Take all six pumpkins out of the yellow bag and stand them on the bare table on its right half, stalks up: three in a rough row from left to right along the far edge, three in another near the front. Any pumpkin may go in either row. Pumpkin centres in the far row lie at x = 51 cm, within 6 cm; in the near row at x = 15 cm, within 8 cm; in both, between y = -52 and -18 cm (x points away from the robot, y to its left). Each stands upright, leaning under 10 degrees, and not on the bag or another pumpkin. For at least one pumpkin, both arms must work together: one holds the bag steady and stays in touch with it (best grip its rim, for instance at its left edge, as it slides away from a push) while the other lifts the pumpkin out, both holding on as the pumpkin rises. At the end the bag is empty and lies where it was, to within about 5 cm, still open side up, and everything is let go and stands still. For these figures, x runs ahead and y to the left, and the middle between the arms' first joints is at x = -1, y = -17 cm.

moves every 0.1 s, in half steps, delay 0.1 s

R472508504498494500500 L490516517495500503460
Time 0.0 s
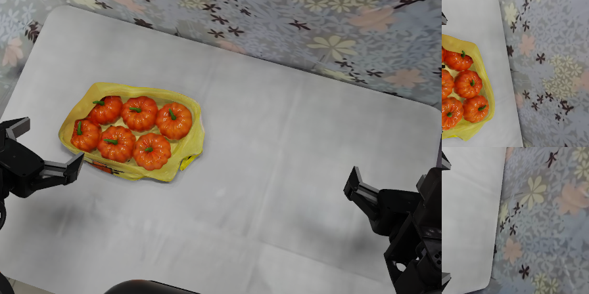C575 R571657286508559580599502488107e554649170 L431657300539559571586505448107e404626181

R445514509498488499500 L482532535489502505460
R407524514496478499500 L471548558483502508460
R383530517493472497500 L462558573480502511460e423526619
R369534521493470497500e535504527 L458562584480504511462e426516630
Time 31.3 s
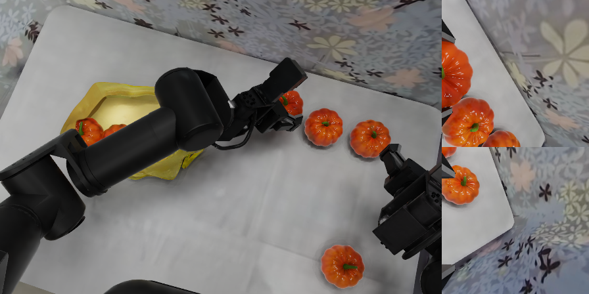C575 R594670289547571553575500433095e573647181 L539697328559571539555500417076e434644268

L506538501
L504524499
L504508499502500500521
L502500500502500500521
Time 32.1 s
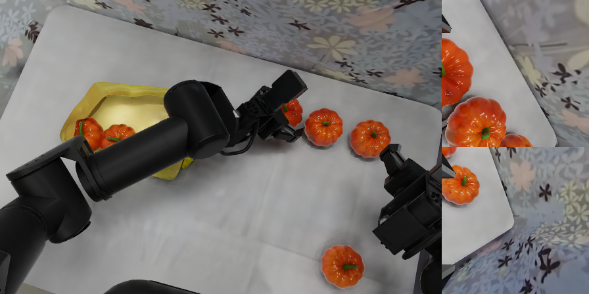C575 R594670289547571553575500433095e573647181 L539703328558571539555501417096e436644268

hold
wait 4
L502470500
L501440498
L488406501
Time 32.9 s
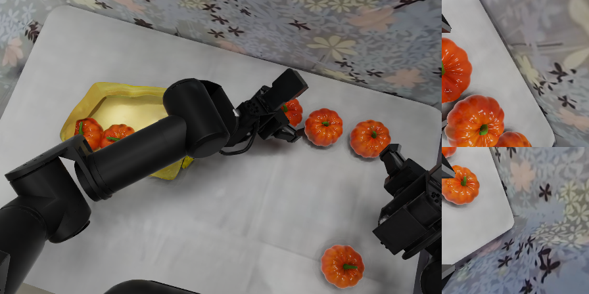C575 R594670289547571553575500433095e573647181 L539698327558571539555500417096e435644268

L471388501
L429418494501502504500
L396456485498504509500
L374492480496502511500
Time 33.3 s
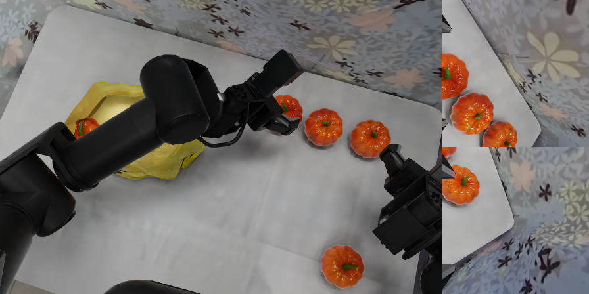C575 R594670289547571553575500433095e573647181 L526683325557574537554500416096e425641269

L376498480498502509500
L373508476496502509500
L375508474496502509500
L375506474496502509500
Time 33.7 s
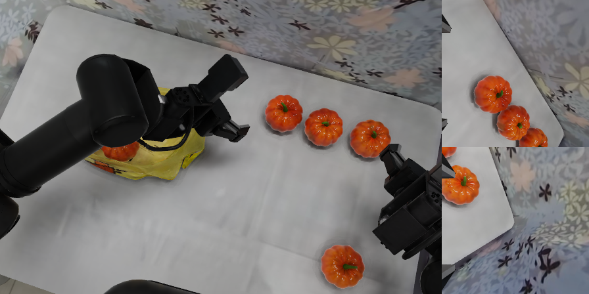C575 R594670289547571553575500433095e573647181 L501683320553578534552501415096e404635264

L375506474496504509500
L373506476496504509500
L373506475494502510500e409428454
L375510474494502510500e417418452
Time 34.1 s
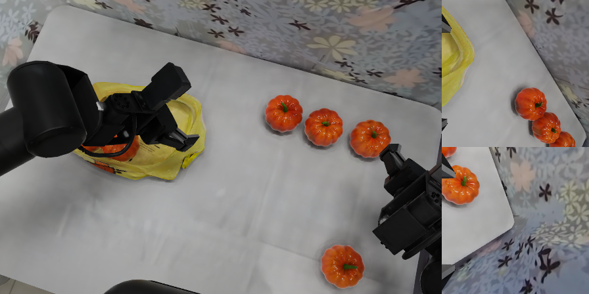C575 R594670289547571553575500433095e573647181 L476684315550582529550500413096e384621257

L373512475496502509500
L375522474496502511500
L380532471495504512500
L404536475494502510500
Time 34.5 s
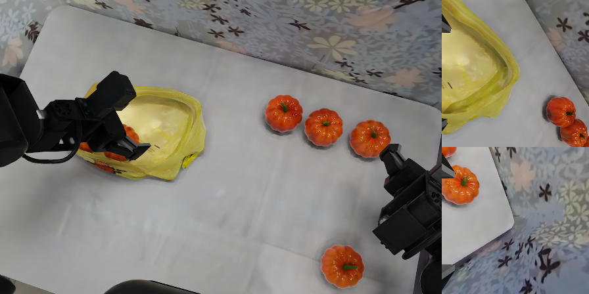C575 R594670289547571553575500433095e573647181 L453686311547584527549501413096e371603250

L425536479494502510500e485486464
L457524483495500505500e494516465
L485508495
L497500503
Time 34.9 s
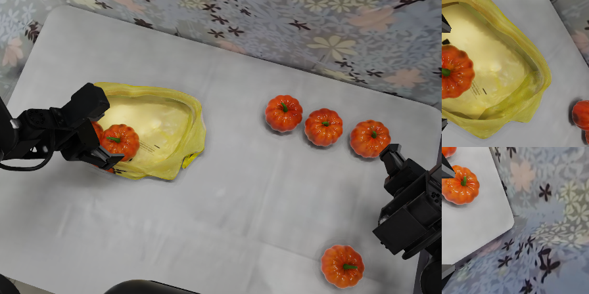C575 R594670289547571553575500433095e573647181 L443690308544587524548500412096e368596248

hold
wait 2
L506524507
L513546511
L500552508
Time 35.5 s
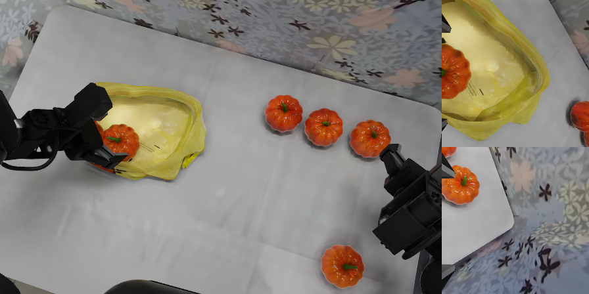C575 R594670289547571553575500433095e573647181 L444695309543587524548501412096e369597250

L506546507
L505542503
L502542501
L500526500500500500460
